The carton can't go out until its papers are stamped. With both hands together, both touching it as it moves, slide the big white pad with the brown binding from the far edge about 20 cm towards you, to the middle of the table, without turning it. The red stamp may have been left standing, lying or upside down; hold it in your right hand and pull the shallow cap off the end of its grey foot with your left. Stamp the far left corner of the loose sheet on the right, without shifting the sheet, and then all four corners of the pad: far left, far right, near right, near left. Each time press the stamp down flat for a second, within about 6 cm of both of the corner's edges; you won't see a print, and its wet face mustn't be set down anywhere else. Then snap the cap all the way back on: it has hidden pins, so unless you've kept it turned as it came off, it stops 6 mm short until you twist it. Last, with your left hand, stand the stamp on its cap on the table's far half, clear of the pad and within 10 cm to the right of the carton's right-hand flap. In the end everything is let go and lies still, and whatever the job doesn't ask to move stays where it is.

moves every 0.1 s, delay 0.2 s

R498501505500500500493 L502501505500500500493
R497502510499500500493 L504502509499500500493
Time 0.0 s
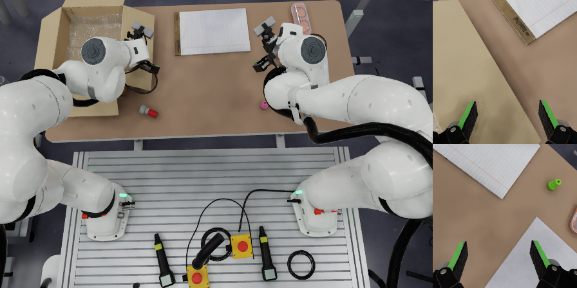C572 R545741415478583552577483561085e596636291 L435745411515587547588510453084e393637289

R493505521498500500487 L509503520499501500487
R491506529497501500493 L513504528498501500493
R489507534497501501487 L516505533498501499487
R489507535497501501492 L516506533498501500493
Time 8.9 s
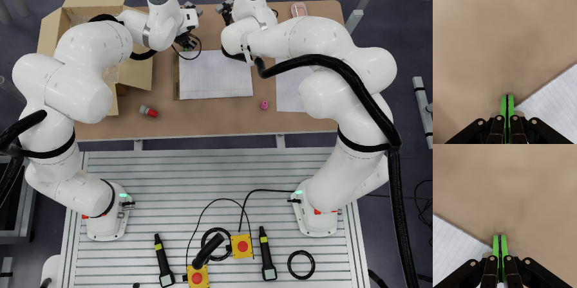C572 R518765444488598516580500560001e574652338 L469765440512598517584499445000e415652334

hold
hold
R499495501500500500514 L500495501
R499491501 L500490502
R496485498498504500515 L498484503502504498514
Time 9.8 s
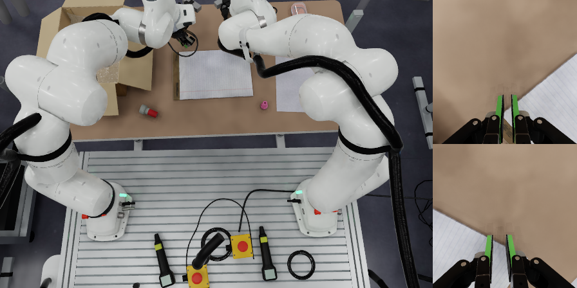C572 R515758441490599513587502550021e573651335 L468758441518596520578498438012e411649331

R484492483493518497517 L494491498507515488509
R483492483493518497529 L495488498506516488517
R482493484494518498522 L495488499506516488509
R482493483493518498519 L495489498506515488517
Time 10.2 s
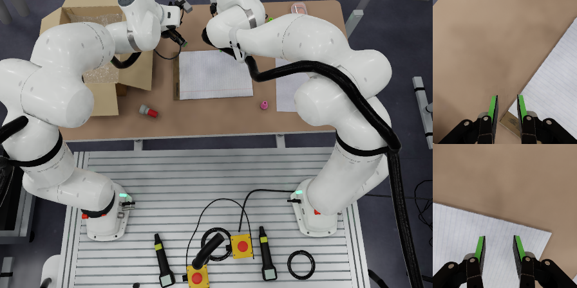C572 R507754432497600504598502521054e570651334 L465753441541588523559494420033e405646328

R482493482493517498510 L496489498507515488510
R481495483493517499507 L495488498507516488517
R481497483493518501500 L495487499507516488509
R482499483493518502500 L494487500506515489514
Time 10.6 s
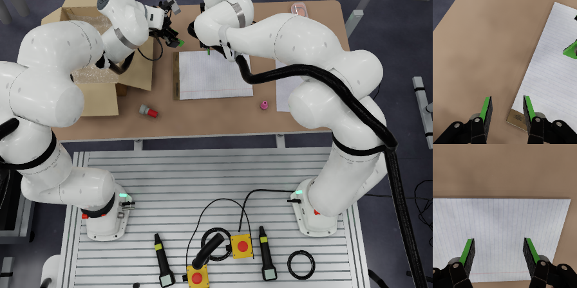C572 R499752423499600494600501494069e567653334 L463749440559578521539495408050e400645327

R482500483493518502500 L496488500506514489506
R481500482493518503500 L498492500505511491505
R480501482493518503500 L498495501503507494500
R482500482493518503500 L501498501502503497500
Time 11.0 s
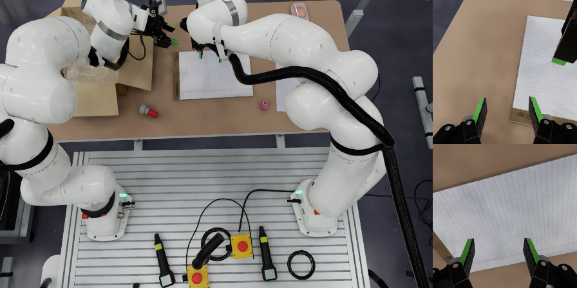C572 R493751417494599486596502471069e565653334 L460745439571569515523498403060e397645328

R481500481494518502500 L502497502
R481500481494518503500
R481500481494518504500
R482500482495518505500
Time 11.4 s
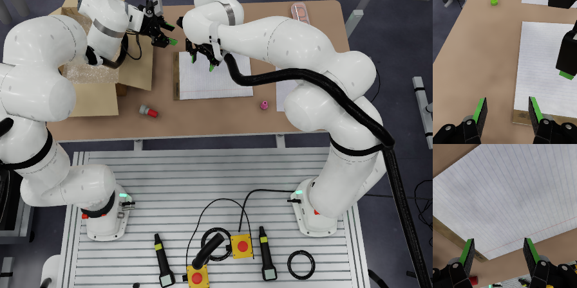C572 R484751407484596478582501443069e565652332 L461744439573567515520499402060e396646328

R482500482496518505500
R481500481497518506500
R481501481497519507500
R482501482497519507500
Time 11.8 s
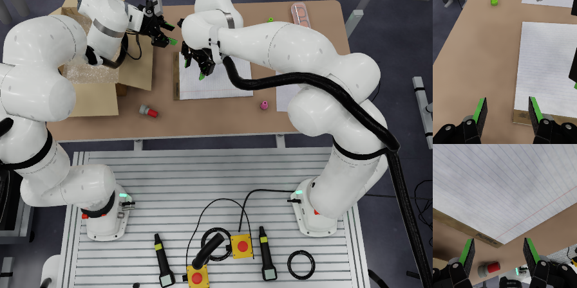C572 R476751400471593478564501423069e567649328 L461744440573567515520500402060e396646328

R482500481497518506500
R481500481497518506500
R481500481497518507500
R482501482497518507500
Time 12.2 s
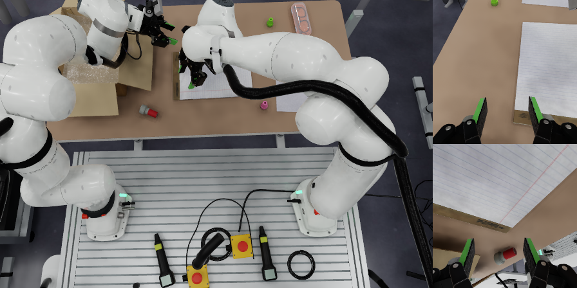C572 R469750393459589482543501410069e568646323 L461744440573567515520500402060e396646329

R482500482498519507500
R482500482500519507500
R482500481501518507500
R483500482501518507500
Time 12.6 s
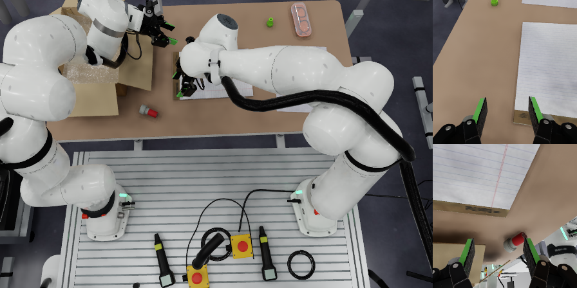C572 R461750385446584491517501401069e570644317 L461744440573567515520500402060e396646329

R482500483501519507500
R482500482502519507500
R482500481502518507500
R483500483501517507500
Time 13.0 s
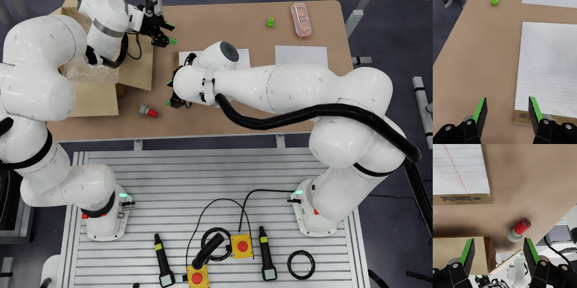C572 R453750376437577510487502401069e568643312 L461744440573567515520500402060e396646329

R485502487501515506500
R488502492502511504500
R490503494501507503500
R492503495501504502500
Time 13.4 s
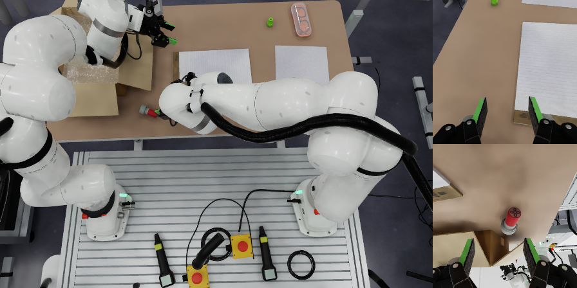C572 R447750370435572523468501405069e564644310 L461744440573567515520500402060e396646329

R493504495501503501500
R494503496501503500500
R495503497500502500500
R498502499
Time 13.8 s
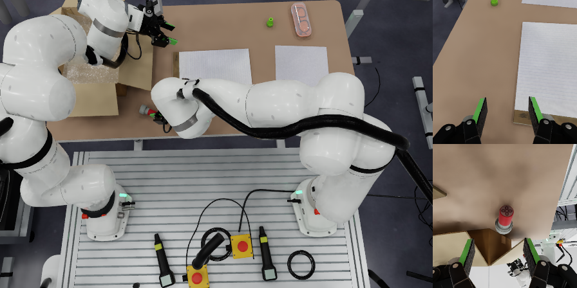C572 R444751368434571525464500407069e560646311 L461744440573567515520500402060e396646329

R498504498
R497504497501501500500
R496505496
R498503499
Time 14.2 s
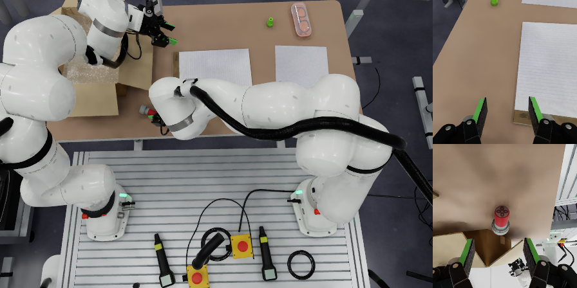C572 R443752367434571526463500407069e559647310 L461744440573567515520500402060e396646329

R501501502
R501501502
hold
hold
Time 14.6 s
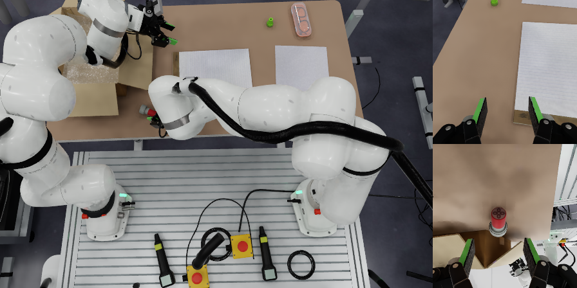C572 R442752366434571527463501407069e557648309 L461744440573567515520500402060e396646329

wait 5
R498505502
R495510503
R493515503500499500484
R493515503500499500484
R495512502500500501486
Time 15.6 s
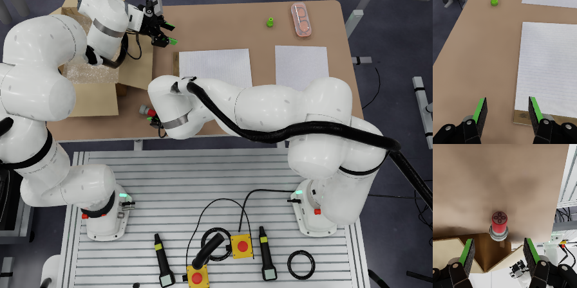C572 R441757367435571526464501407062e554649309 L461744440573567515520500402060e396646329

R496509502
R497505501
R498505501500500500494
R497505501500500500494
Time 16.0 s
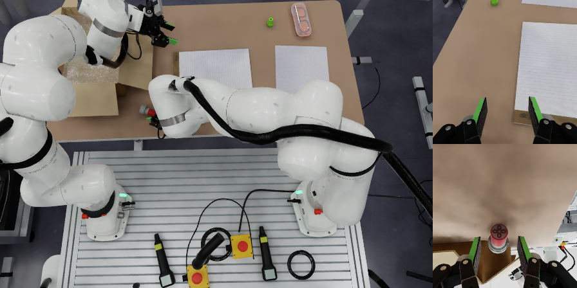C572 R439761368434571526464501407052e551652309 L461744440573567515520500402060e396646329

R497507501500500500495
R497507501
R499504501
R499501500500500501460
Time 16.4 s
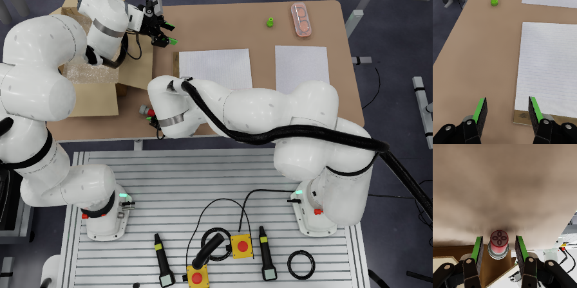C572 R439763368435571526464501407046e549653310 L461744440573567515520500402060e396646329

R499499500500500501460
R500500500500500500460
R500500500500500500467
R500500500500500500476
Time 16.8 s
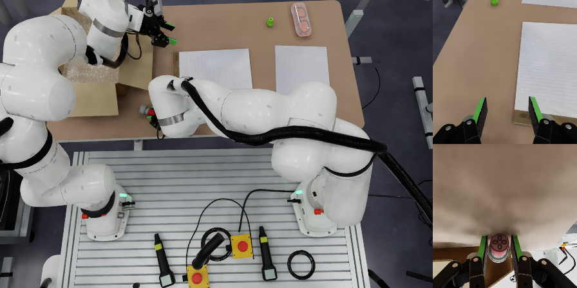C572 R438764368434571526464501407025e548653309 L461744440573567515520500402060e396646329

R500500500500500500476
R500500500500500500476
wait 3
R500495500501499500490
R500489500
R502480501505495500490
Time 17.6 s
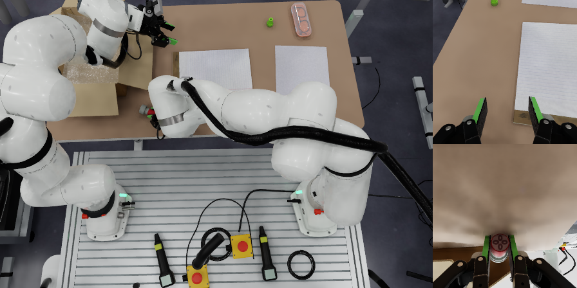C572 R438764368434571526464501407024e549653309 L461744440573567515520500402060e396646329

R504475501509492499490
R509480504512489499490
R511486506514488498490
R514492508514488498490
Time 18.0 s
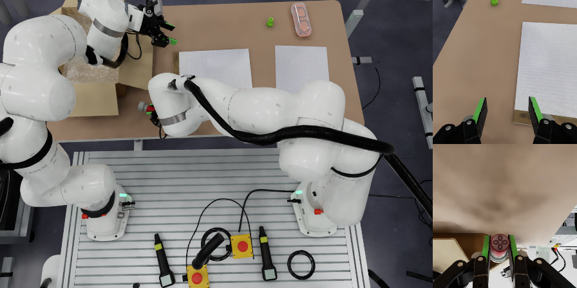C572 R439755369432568527474513404024e553650308 L461744440573567515520500402060e396646329

R514492509515488499490
R514492508515487499490
R515493509515487499490
R515493509514487499490
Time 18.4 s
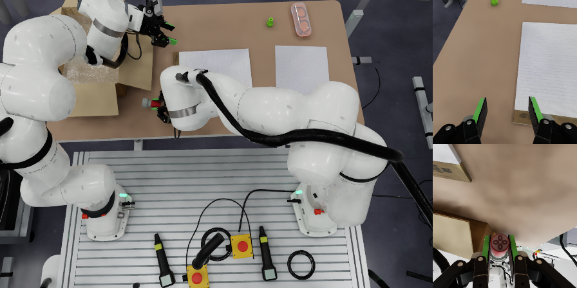C572 R446752374428563529495537407024e558646306 L461744440573567515520500402060e396646329

R515493508514488499490
R515494508515487499490
R514494508515487499490
R515494508515487499490
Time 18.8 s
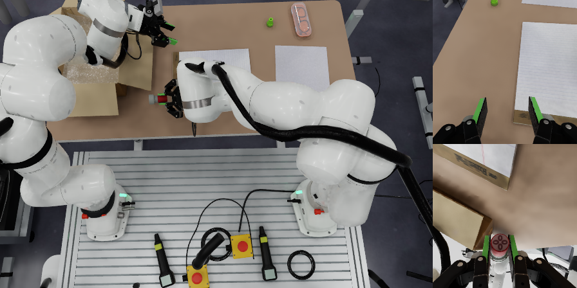C572 R451749377424558528511554417024e563644306 L461744440573567515520500402060e396646329

R515494508515487498490
R515493508515487498490
R515494509514487498490
R515494509514488499490
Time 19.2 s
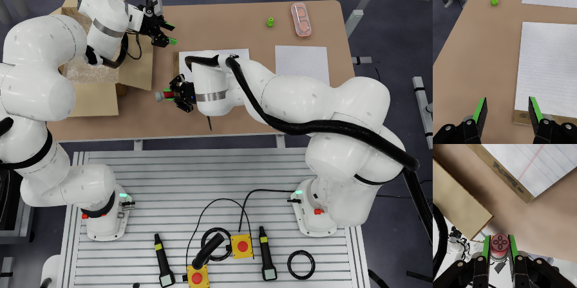C572 R456747381420554526526571434024e568642306 L461744440573567515520500402060e396646329

R515494509515487499490
R514495508515487499490
R515495508514487499490
R515495508514487498490
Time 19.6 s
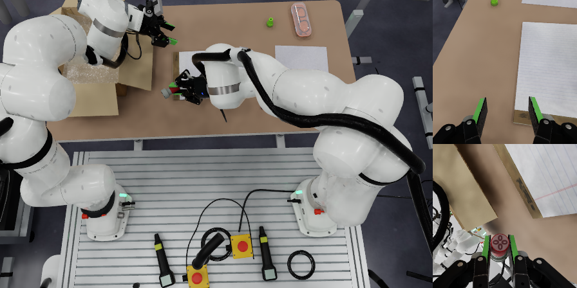C572 R462745385416550522538582457024e573641308 L461744440573567515520500402060e396646329

R515495508515487498490
R514495508515487499490
R515496508515487499490
R516496508514487498490
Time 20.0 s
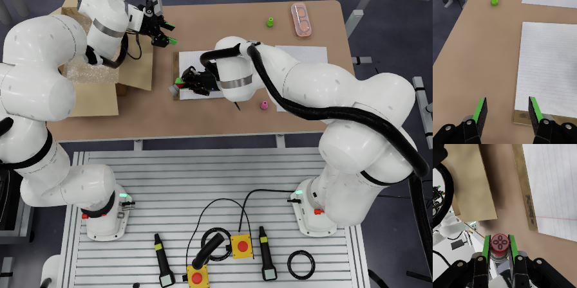C572 R468743389414547517545588484024e576640309 L461744440573567515520500402060e396646329

R515495508514487498490
R514496508515487499490
R515497509515487499490
R515497509514487498490
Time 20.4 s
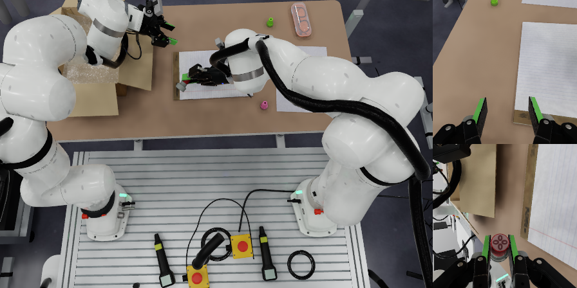C572 R475742394412546510547587516024e579639310 L461744440573567515520500402060e396646329

R514496508514487498490
R514496509515487498490
R514497509515487499490
R514497510514487498490
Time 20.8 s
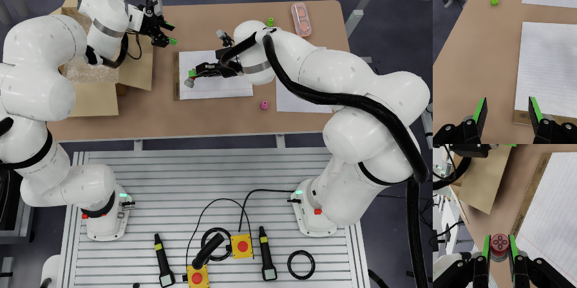C572 R480740397411546503543579544024e580639312 L461744440573567515520500402060e396646329

R514498510515487498490
R514499509515487498490 L501500499
R514498509514487499490 L502501498
R515499510514487498490 L509501492
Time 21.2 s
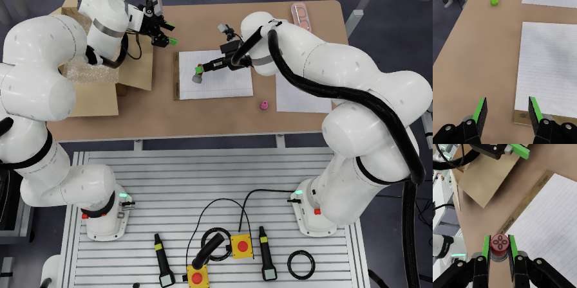C572 R486740401412548497534566567024e581640314 L461744440573567515520500402060e397646328

R514498510515487498490 L516501487
R514498509515487498490 L523501480
R514499509515487498490 L526501477
R515499510514487498490 L526502476
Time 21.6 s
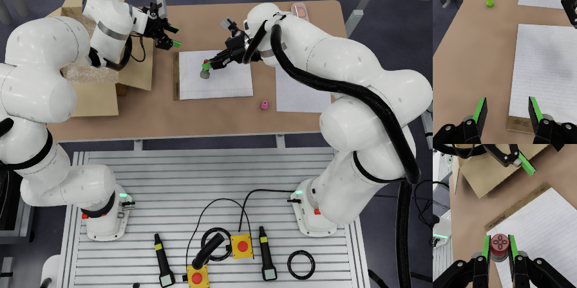C572 R491739405414551492522551583024e580640316 L467745435573567514519499402060e398645327

R514499509514487498490 L526501478
R515499510515487498490 L526502477
R515499510515487499490 L526502477
R514500509514488499490 L525502478
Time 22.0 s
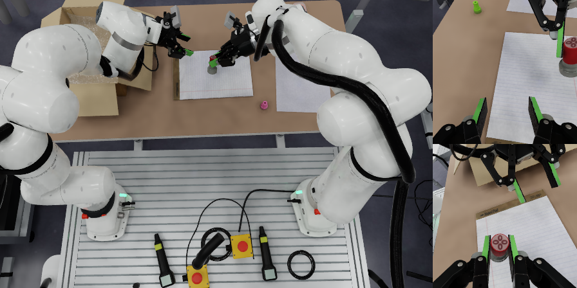C572 R497739409417555488506530595024e580641318 L479745426573567514519499402060e401643323

R512500508512490499490 L520501482
R508500505509492498490 L514500486
R507499504507493499490 L511500489
R506500505506494499490 L510500490
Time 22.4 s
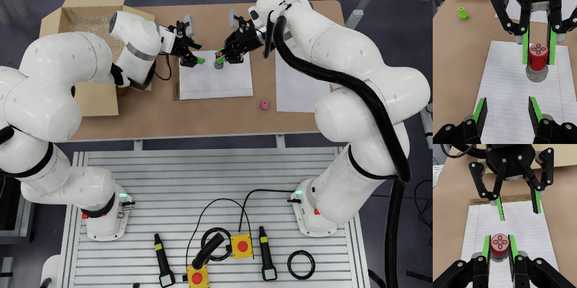C572 R502739412420558486491512599024e580642319 L489746418573567514520499402060e404642320

R506500504505496499490 L509501491
R504500503504496499490 L507501493
R503500502504497500490 L505500495
R504500502503497500490 L504500496
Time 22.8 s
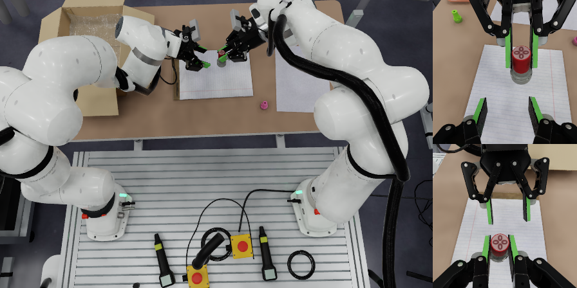C572 R504739414421560485485506599024e579642320 L492746415573567514520499402060e405642319

R504500502503497500490 L504500495
R503499502503497499490 L505500495
R503499503503498499490 L505500495
R502500501 L502500497
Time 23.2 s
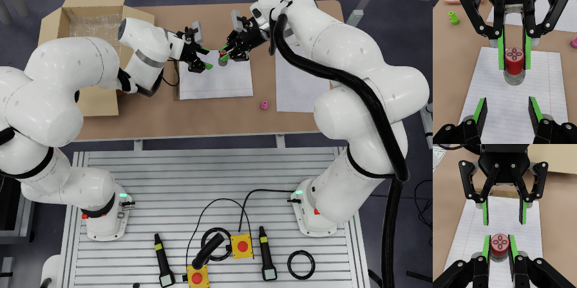C572 R505738415422561485482501598024e580642320 L495747414573567514519499402060e405642319

hold
hold
hold
hold
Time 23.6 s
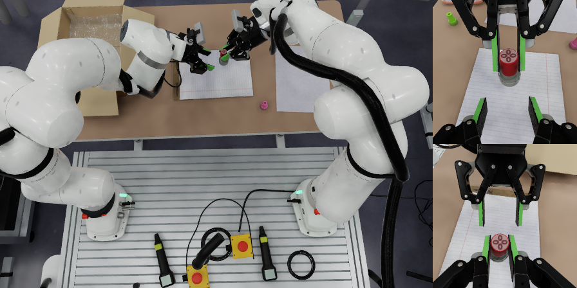C572 R506739415423561485481500598024e580642320 L495747413573567514520499402060e406642318

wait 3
L506500500
L512501501
L519502502499500500494
L520503503499500500494
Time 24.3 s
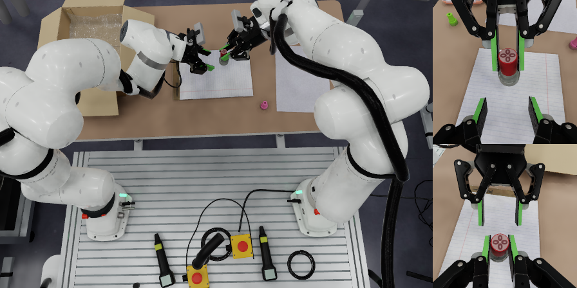C572 R506739415423561485481500598024e580642320 L497746413573567515520500402060e406642319

L517502503500500501495
L512501503
L510501502
L508502502
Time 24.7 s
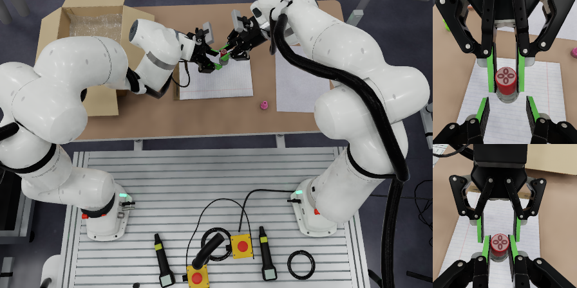C572 R506739415423561485481500598024e580642320 L504747413573567515520500402054e408644322

L509501502
L509501502
L509501502
L505502502
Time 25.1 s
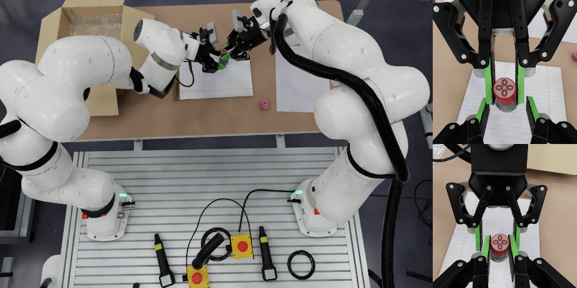C572 R506739415423561485481500598024e580642320 L507747414573567515520500402054e408645323

L504501502500500500495
L504500502500500500495
L504501501500500500460
L503502501500500500460
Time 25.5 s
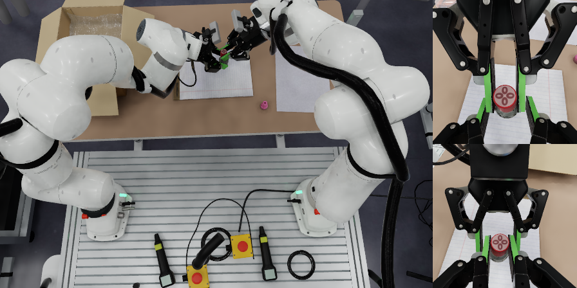C572 R506739415423561485481500598024e580642320 L508747414573567515520500402049e409645324

L501501501499500500460
L501501500499500500463
L501500500500501500464
L501501500500501500464
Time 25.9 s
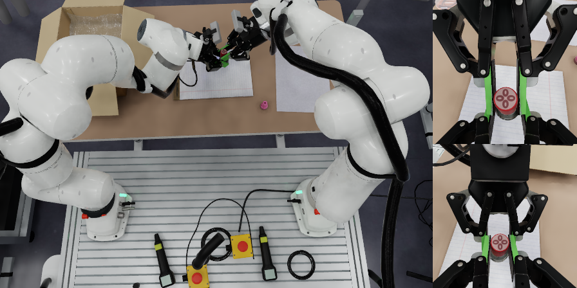C572 R506739415423561485481500598024e580642320 L508747414573567515520499402036e409645325

L501501500500500500464
hold
hold
hold
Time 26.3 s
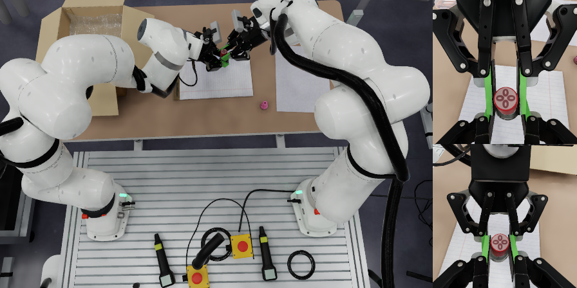C572 R506738415423562485481500598024e580642320 L508747415573567515520500402036e409646325

R499497500
R499495500
R499489500
R499484500
R504483501
R508485501
R508491501
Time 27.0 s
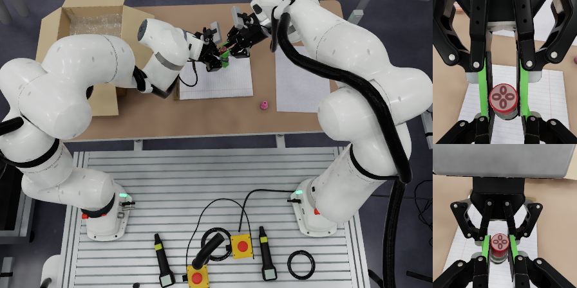C572 R506733415422561485481499598024e582641319 L509748414573567515520500402036e409646325

R504496500
R501502499
R501502499
hold
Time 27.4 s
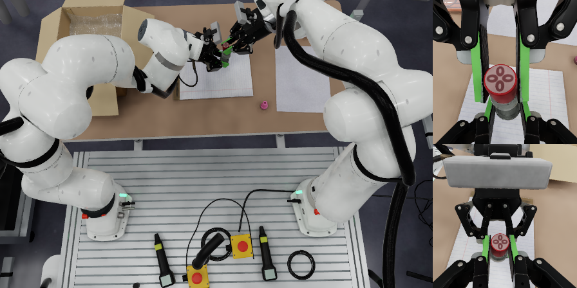C572 R508730415422561485481500598024e584640318 L509748414573567515520500402036e409645325

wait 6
R505500501 L495500499
R509500502 L490500499
R518500503 L482500497
R523501504 L478500496
R529505506500501501490 L474498494
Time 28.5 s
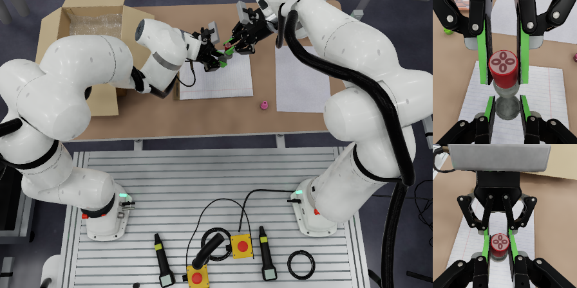C572 R513731417423562485481500598024e585640318 L504747414573567515520500402036e408644322

R530508508500502501490 L473497494
R531511510500503501490 L471495494
R530511511 L470495494
R530511511500503501490 L470494494
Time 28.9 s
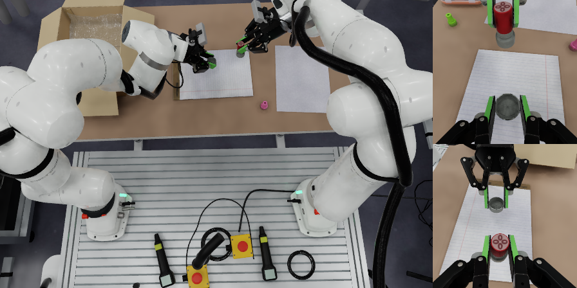C572 R526734420422561487484500599024e586641320 L492746412573567515520500402036e405641315

R530511512500503501490 L470494493
R530511511501503501490 L470494493
R530512511500503502490 L470494494
R531511512500503502490 L470494494
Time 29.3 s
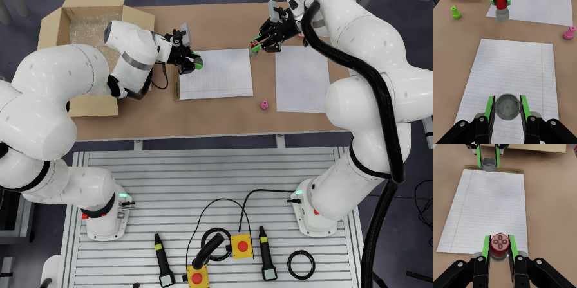C572 R537739424421561490488500599024e586642324 L481743409573567515520500402036e403639308

R531511512500503501490 L469495494
R530511512500503501490 L469495493
R529511512501503501490 L469494493
R531511513501503501490 L470494494
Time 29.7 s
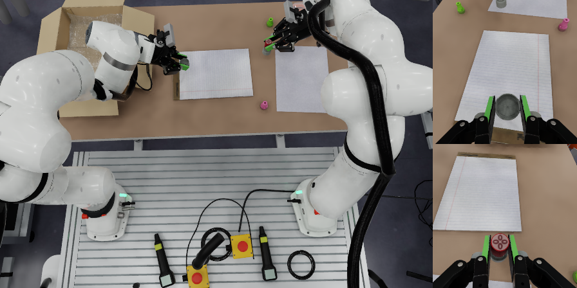C572 R552744430420560494493500600024e586645330 L467740407573566515520500402036e401637300

R530510512500503501490 L470495494
R517506507 L482498496
R513507506 L483498496
R512507507501501501490 L482497496
